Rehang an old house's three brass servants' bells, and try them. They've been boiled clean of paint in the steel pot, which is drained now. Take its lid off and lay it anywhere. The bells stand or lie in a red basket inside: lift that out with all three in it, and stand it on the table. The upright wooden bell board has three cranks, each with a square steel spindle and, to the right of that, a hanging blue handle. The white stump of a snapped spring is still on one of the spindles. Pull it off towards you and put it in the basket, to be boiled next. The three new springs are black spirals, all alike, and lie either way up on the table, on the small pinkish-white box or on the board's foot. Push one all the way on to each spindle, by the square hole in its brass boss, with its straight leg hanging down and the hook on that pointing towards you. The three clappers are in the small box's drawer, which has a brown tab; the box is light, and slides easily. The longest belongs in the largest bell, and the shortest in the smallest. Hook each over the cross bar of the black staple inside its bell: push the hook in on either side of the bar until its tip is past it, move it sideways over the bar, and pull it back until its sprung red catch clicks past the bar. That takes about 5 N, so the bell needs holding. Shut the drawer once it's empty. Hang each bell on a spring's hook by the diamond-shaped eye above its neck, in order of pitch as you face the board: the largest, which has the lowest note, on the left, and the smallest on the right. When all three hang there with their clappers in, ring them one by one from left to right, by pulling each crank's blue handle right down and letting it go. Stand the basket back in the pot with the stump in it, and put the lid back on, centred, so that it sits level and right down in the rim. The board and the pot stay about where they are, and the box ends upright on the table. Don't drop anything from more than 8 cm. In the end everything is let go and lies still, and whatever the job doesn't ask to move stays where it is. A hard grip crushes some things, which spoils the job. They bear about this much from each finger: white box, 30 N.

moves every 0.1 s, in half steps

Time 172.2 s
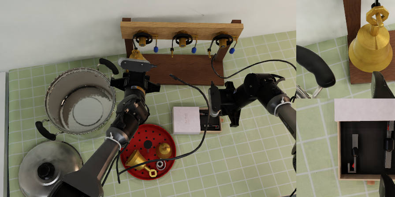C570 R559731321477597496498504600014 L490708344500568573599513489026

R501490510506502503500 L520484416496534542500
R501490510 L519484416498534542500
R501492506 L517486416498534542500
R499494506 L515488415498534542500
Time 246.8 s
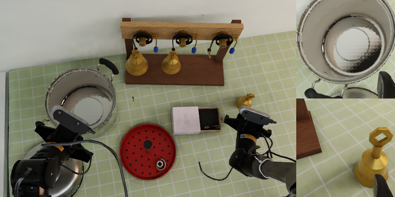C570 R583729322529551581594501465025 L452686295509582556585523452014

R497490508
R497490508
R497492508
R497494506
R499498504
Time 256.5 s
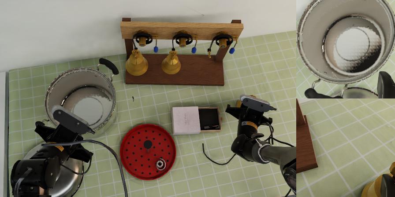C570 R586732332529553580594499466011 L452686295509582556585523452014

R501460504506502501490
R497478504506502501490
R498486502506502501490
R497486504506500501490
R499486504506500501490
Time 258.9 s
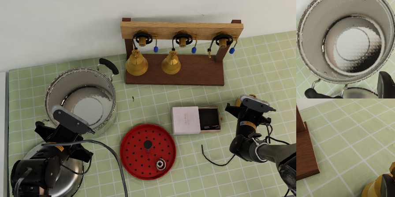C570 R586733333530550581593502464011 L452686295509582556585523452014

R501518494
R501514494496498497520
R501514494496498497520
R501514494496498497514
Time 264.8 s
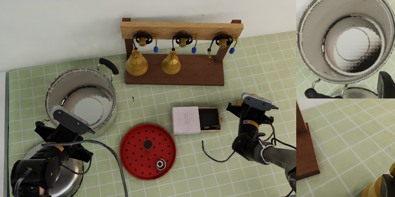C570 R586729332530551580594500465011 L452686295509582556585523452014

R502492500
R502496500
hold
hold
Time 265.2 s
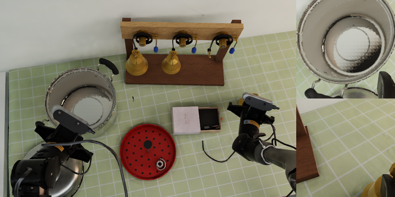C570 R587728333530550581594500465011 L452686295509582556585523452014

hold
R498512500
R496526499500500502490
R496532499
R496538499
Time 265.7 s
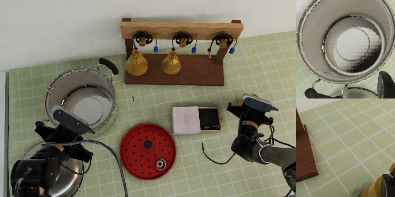C570 R586731332531550581593501464011 L452686295509582556585523452014

R496532501
R496526501
R498518500
R498514500
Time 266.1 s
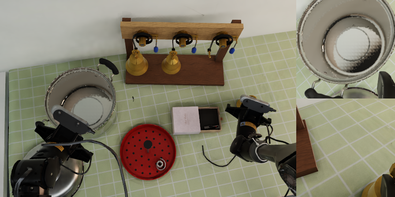C570 R586733333530550581593501464011 L452686295509582556585523452014

R498512500
R498510500
R498510500
R498510500
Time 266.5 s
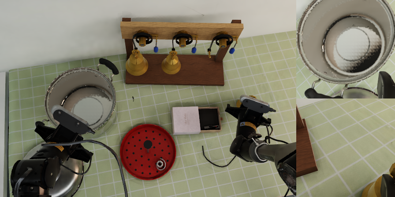C570 R586734333530550581593501464011 L452686295509582556585523452014

R498508500498498500520
R498508498498500500520
R498506498498500502514
R501508496
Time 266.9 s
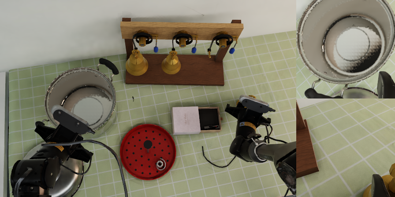C570 R586733333530549582594501465029 L452686295509582556585523452014

R501508496
R500506498
R498506498
R494498485
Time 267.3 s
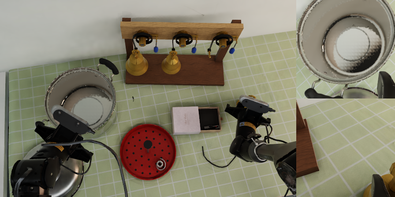C570 R586734333530550582594501465029 L452686295509582556585523452014

R492488473
R489476462
R490464456
R493470463500502500495
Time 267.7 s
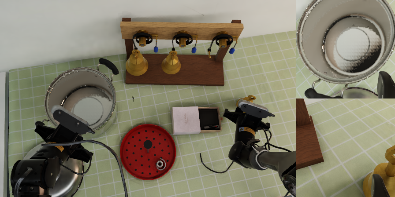C570 R583731327529550581594501466028 L452686295509582556585523452014

R498480471500502500495
R499486478
R499488482
R500488488
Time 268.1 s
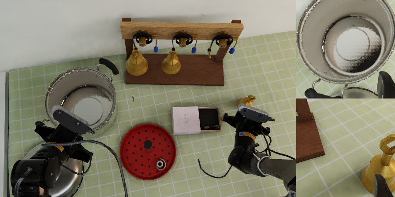C570 R582730324529551581594501466025 L452686295509582556585523452014

R503488494
R507488497
R506490499
R506490499
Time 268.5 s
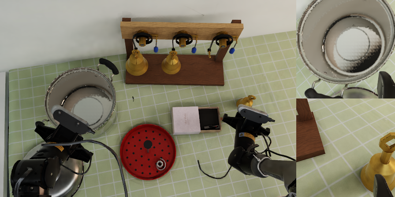C570 R582729323529551581594501466025 L452686295509582556585523452014

R506490499
R506492499
R504494501
hold
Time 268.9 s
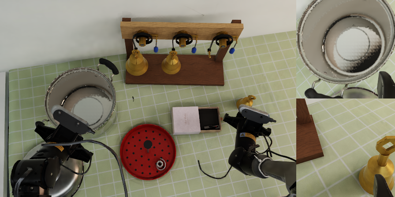C570 R583728323529550581594501465025 L452686295509582556585523452014

hold
hold
hold
R506508517498500498500
R513516534499500496500
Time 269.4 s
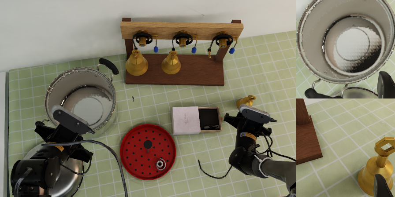C570 R584728324531550581593501464025 L452686295509582556585523452014

R514524544
R509528550
R505526545
R502526541
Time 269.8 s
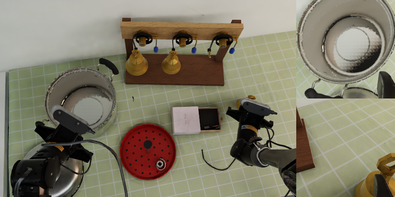C570 R587731330532549581594498465025 L452686295509582556585523452014

R498520528
R496514516
R495512509
R493510507
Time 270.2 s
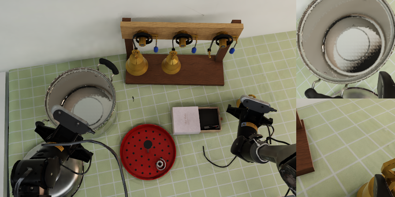C570 R587732332531549581594498465025 L452686295509582556585523452014

R493510507
R493510507
R495508503500500502475
R498506502500500500475
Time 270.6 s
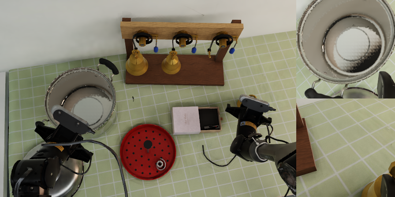C570 R587733333531550581594499465011 L452686295509582556585523452014

R498502502500500500489
R500502500500500500490
R500502500498500500490
R500484500
R500466500
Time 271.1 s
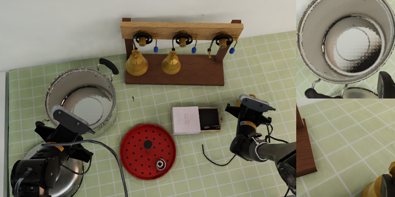C570 R586733333530551581594499465011 L452686295509582556585523452014

R500456498
R502448500
R502460502508502501490
R500476500508502501490
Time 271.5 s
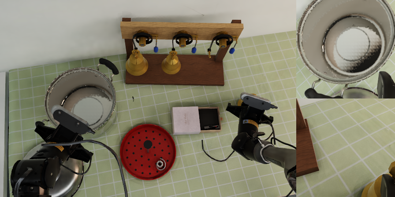C570 R586730332530553579594498466011 L452686295509582556585523452014

R498484500508500503490
R500484500508500501490
R502484500508500501490
R502484500506500499490
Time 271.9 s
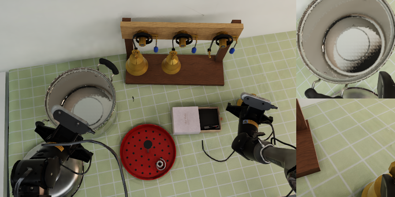C570 R586730332529553580594500466011 L452686295509582556585523452014

R502484500506502499490
R502484500506500499490
R504484501506502499490
R504486501
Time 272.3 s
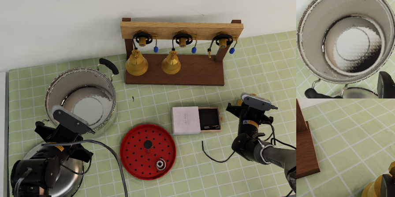C570 R586729332530552580594499466011 L452686295509582556585523452014

R502488502
R502494500
hold
hold
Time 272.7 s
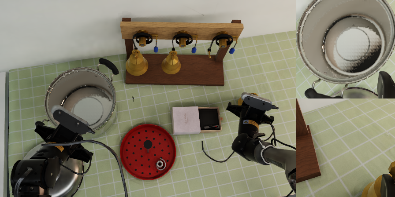C570 R586728333530550581594500466011 L452686295509582556585523452014

hold
R499492510498500512490 L521508507498508500500
R497484520498498524490 L543516512496514499500
R492482527498496530490 L564528520494522499500
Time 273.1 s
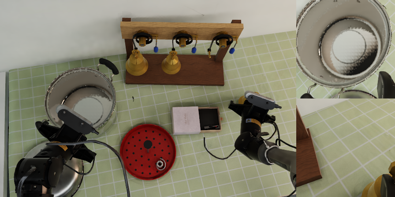C570 R587727333527553581593506464011 L456687295512583555583522448014

R485480532499494532490 L575534525492524499500
R481478534499494532490 L579536526492524499500
R481478534497494532490 L581534526492524497506
R481476532497494532490 L581532526492524497506
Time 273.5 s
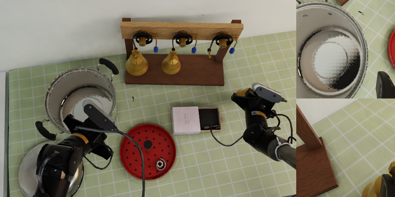C570 R585724338517557580591522465011 L468693298520585548575519436018

R481476530497494532490 L583530526492524499500
R484480524498494524490 L564520520494518497500
R484478524498494524490 L564522518494518497500
R484474526496494526490 L572524519494520497500
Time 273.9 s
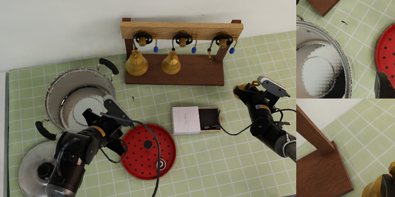C570 R583721341508560580587535465011 L479698301525587542568515428020

R483470530496494528490 L586530521494524497500
R485476522497496522490 L564522516496518497500
R485474522497496522490 L564522516496518499500
R484468524496496524490 L572524517496518499500
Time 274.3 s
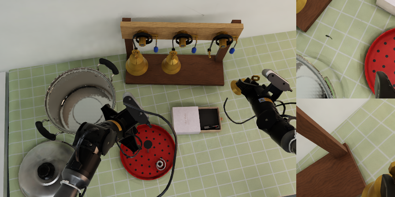C570 R582718344499562578582545465011 L489702303529589536560513421020

R484462528496496528490 L586528519494522499500
R487468522497496522490 L565522514496518497500
R485468520495498521490 L565522514496518497500
R485466522493500523490 L573526513494520497500
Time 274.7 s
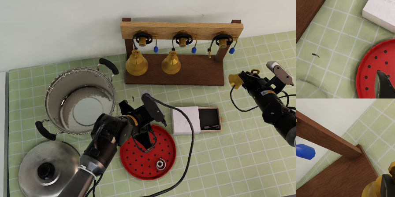C570 R579714347491563577575555463011 L499707306532590531552510415020

R482458526490500525490 L587530515494522497500
R487468518493500519490 L563524509496518499500
R490474515494500515490 L564524505496518499500
R492478511494500511490 L572528509494520499500
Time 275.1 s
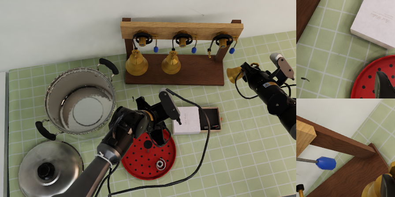C570 R577709350485564575568562461011 L510711308535590526544509410020

R490474515494500513490 L584534508492524499500
R494480511495500509490 L564528501494518499500
R497488508495498503490 L563528499494518499500
R499496504 L571530500494520499500
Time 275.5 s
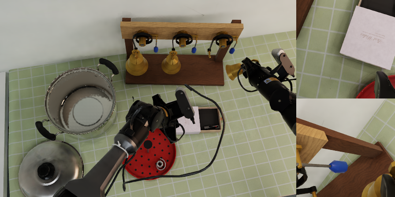C570 R576707351482565574565564459011 L520716310538590520535506407020

R501498504 L583534502492524499500
R501498504 L561528497492518499500
R501498504 L561528495494518499500
R501500504 L569532498494520499500
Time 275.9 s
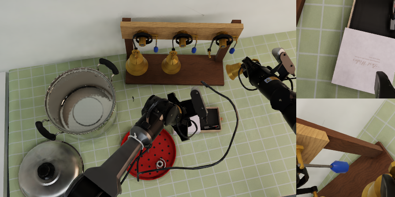C570 R576706352482565574565564459011 L531721312540591514526504404020

L583536498494524499500
L562528493494518499500
L560528491494518499500
L562528493494518499500
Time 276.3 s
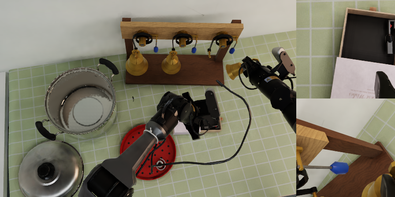C570 R576706352482566573565564459011 L541726313541591509517502402020

L564528493494520497500
L550524489494516499500
L540522488494514499500
L534518489496512499500
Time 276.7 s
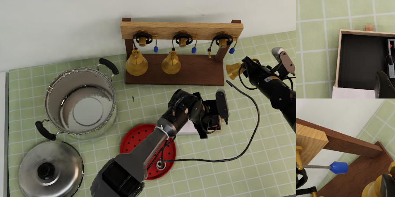C570 R576706352482566573566563459011 L548730314542591505510501401020

L532516489496512497500
L528514488496510497500
L522510487496508499500
L518510488498506500500
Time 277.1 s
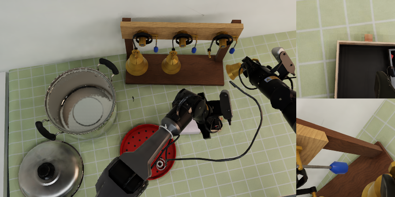C570 R576706352482566573566563459011 L551733314543590503507500400020

L516512488
L516516490
L517516492
L517512494
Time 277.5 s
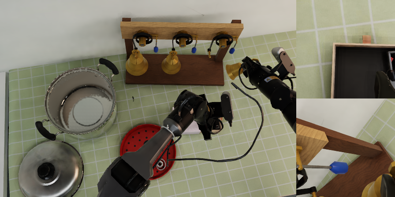C570 R576706352482566573566563459011 L552735313542591502506499400020

L515506494
L513502494
L511500494
L511500496
L509500495
L509500493
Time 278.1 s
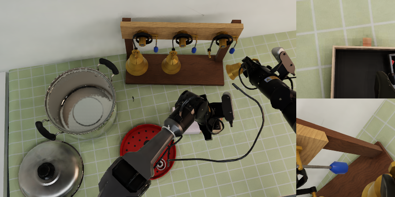C570 R576706352482566573566563459011 L553736313542591502506499400020

L507500493
L507500495
L504500499
hold
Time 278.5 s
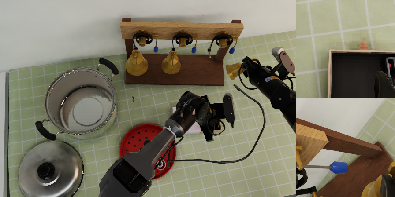C570 R576706352482566573566563459011 L554736312543590502505499400020

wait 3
L498508500
L498516500
L498522500
L496526497
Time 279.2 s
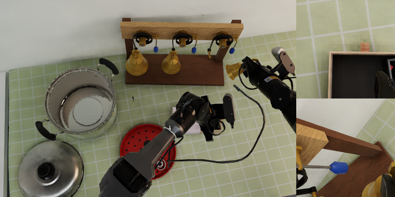C570 R576706352482566573566563459011 L554737312544590502505500400020

L496524497
L497522495
L496520497
L496520499
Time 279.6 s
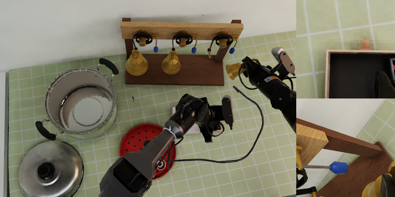C570 R576706352482566573566563459011 L554740312544590502505500400020

L496514499
L496512499
L493510507
L492508515
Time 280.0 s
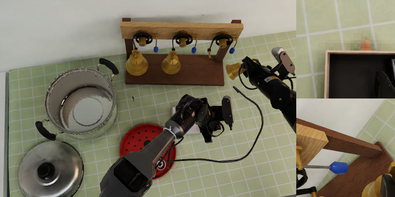C570 R576706352482566573566563459011 L555741312544590502505500400020

L491506519
L491502517
L490502513
L489502506
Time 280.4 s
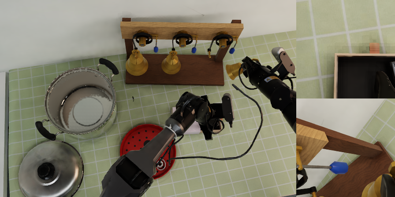C570 R576706352482566573566563459011 L555741314544590502504500400020

L492494499
L493486491
L485480494498496502500
L472474498500492502500
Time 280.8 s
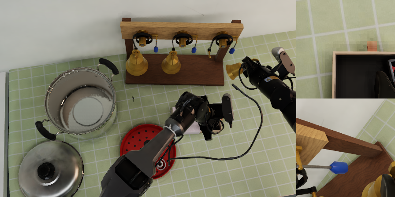C570 R576706352482566573566563459011 L554740313544590501504499400020

L464474499499486504494
L464478501500484502494
L465482503500484502500
L469486506502486502500
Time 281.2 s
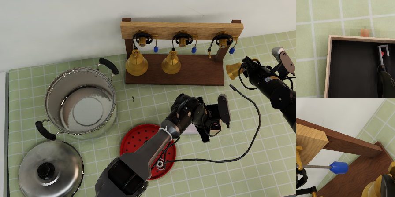C570 R576706352482566573566563459011 L550737311543590503510498401014

L473488506502488502500
L473488506502488502500
L473488506502488502500
L473488506502488502500
